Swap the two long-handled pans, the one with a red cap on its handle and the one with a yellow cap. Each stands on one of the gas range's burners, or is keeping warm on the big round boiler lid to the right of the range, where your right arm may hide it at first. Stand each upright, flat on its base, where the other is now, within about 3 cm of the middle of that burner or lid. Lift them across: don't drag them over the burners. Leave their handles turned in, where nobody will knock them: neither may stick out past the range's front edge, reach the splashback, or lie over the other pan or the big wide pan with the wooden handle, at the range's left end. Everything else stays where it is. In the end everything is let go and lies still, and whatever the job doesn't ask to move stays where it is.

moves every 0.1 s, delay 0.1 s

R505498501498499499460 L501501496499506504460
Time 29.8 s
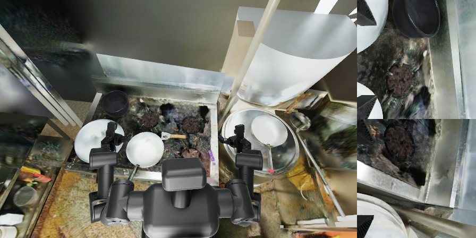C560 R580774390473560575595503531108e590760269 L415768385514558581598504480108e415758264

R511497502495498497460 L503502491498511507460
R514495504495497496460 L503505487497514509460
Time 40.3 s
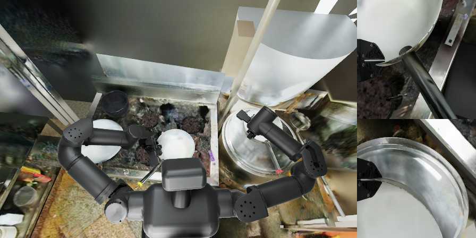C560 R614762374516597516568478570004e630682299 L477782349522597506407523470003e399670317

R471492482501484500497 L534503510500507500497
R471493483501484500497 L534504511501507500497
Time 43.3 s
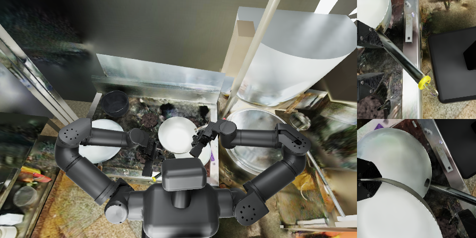C560 R523759355480597511415477548004e615670318 L477774328524597497403524510045e395665311

R466506507500485500497 L479493473500506500500
R466506507500485500497 L480493473500507500500
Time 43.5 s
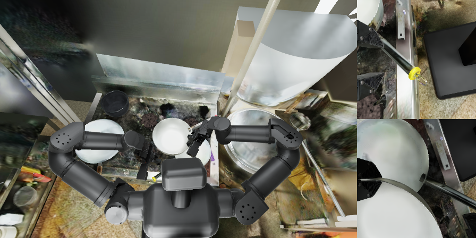C560 R516760357479597509410477538004e609670323 L473772323523597496404524515045e391665305

R466507506500486500497 L481493475500506501500
R467509507500486500497 L482494477500505501500
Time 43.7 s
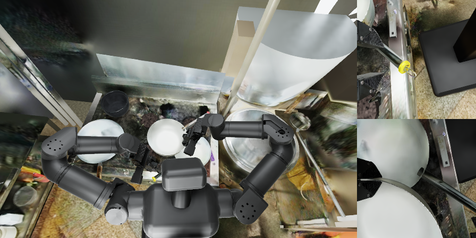C560 R507761358478597506406477526004e601670329 L468770316523597494405524521045e386666298

R467510507500487500497e468512520 L489497487
R467511506500487500497e468515518 L496500496
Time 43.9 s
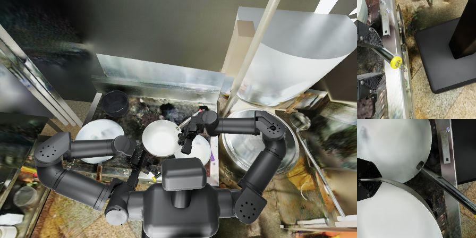C560 R503763360478597504404477518004e597671332 L466769313523597494406524523045e384667294

R467513505500488500497 L497501500
R468515505500488500497 L498502499
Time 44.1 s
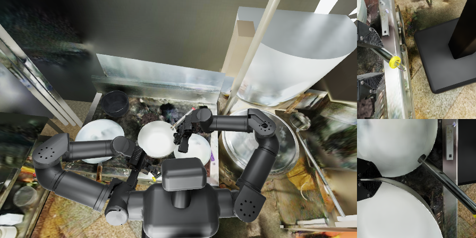C560 R496765361477597502403477509004e590674336 L466769313523597494406524523045e383667293

R469516505500489500497 L498502500
R470518505499489500497 L498502500
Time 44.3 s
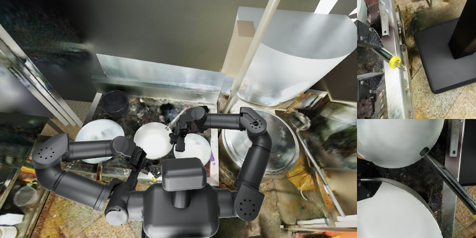C560 R490769363477597501403477501004e583676339 L466769313523597494406524523045e383667293

R472521504499490500497 L498502499
R474524504500492500497 L498502500
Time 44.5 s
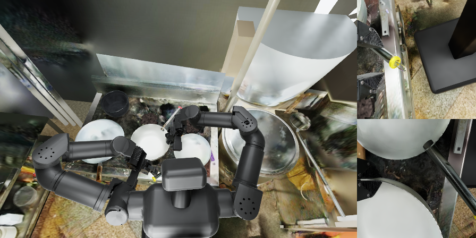C560 R483774364477597498403477491004e574680342 L466769313523597494406524523045e383667293

R478527502500493500497e473528505 L498502500
R482530501499494500497e476531503 L498502500
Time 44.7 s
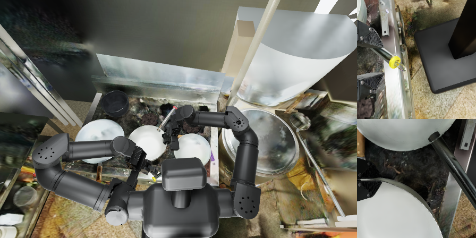C560 R479779366478597498404478485004e569685343 L466769313523597494406524523045e383667293

R489519499498497500497 L498501500
R492516498 L498501500
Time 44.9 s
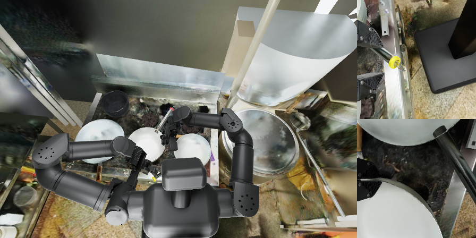C560 R477784365478598496404478483004e565689344 L466769313523597494406524523045e383667293

R494518500 L498501500
R496520499499499500497 L498501500
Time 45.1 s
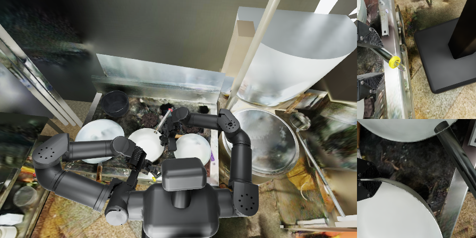C560 R476786366478597496404477483004e564691344 L466769313523597494406524523045e383667293

R498513498e498517499 L498501500
R498510499e501517499 L498501500
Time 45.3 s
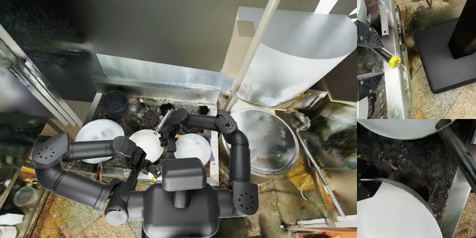C560 R475790366478598496404478482004e562694344 L466769313523597494406524523045e383667293

R497509498 L498501500
R498509499
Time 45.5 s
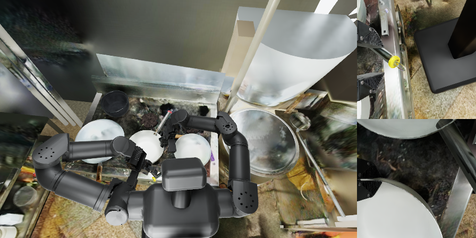C560 R475792366478597496404478482004e562697344 L465769313523597494406523523045e383667293

R498507498
R499506497
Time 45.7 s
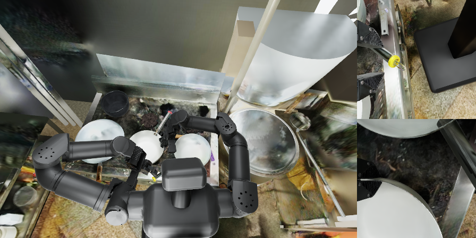C560 R475794366478597496404477482004e562698344 L465769313522597494406523523045e383667293

R499506498e501512499
R499507499e501513498
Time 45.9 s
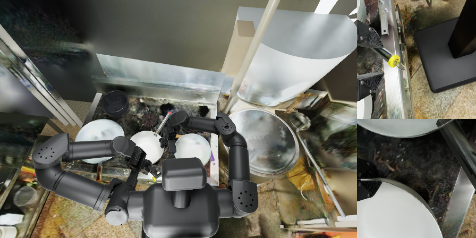C560 R475795366478598496404478481004e562700343 L465769313522597494406523523045e383667293

R498507497
R498503499
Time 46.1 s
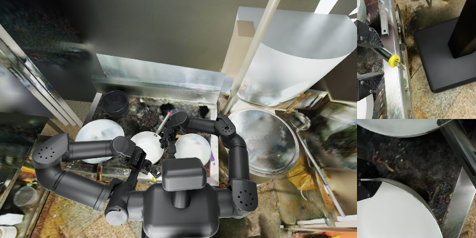C560 R475796366478597496404477482004e562702343 L465769313522597494406523523045e383667293

R500502499
R500502498
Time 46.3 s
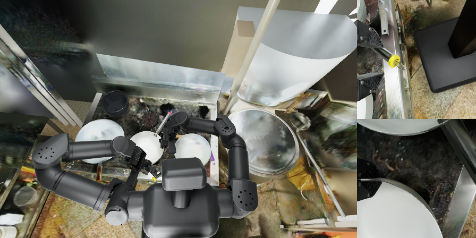C560 R475796366477597496404477482004e562702343 L465769313522597494406523523045e383667293

R501502498
R501502498
R501502498
R501502498
R501502498
R501502498
R500502498
R500502498
R501501498
R501501498
R501501498
R501501499500499500522
R501501499500499500522
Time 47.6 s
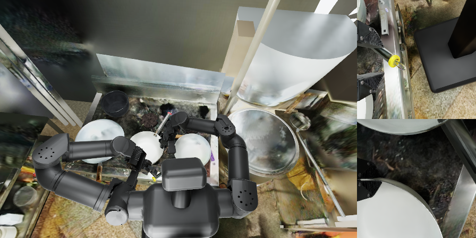C560 R474797366477597496404477482005e562702343 L465769313522597494406523523045e383667293

R501501500500500499519
R500500501500500500508
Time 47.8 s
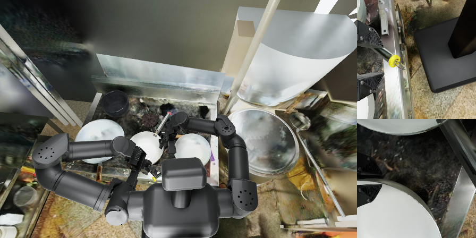C560 R475797365477597495404477482020e562702343 L465769313522597494406523523045e383667293

hold
hold
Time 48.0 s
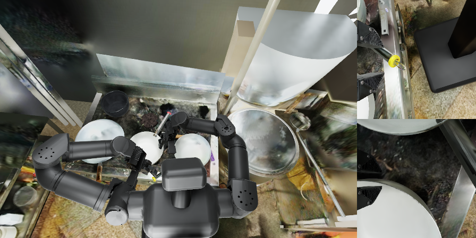C560 R474797365477597495404477482024e562702343 L465769313522597494406523523045e383667293

hold
hold
R501498501501500500522
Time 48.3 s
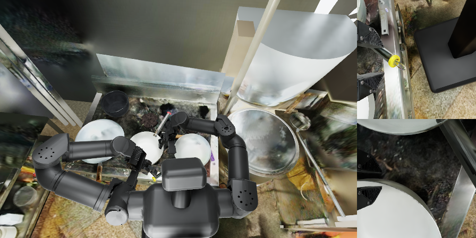C560 R474797365477597495404477482024e562702343 L465769313522597494406523523045e383667293

R501497501501500500522
R505481502500501499516
